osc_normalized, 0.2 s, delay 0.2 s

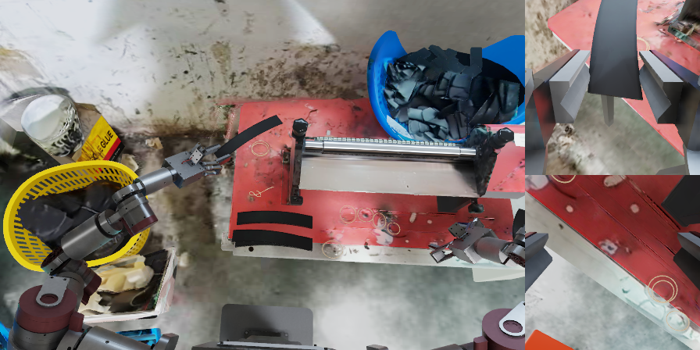R 319 -470 142, 32 0 -95, 61 -76 21, 82. L 551 170 119, 59 -56 -58, -69 -72 -1, 35. Camera 58 25 1250, 35 1 -94, 5 -100 0

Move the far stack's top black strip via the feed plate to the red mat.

[0.000, 0.000, 0.000, 0.000, 0.000, 0.000, -1.00, 0.101, -0.210, -0.175, -0.003, 0.003, 0.023, 0.52]
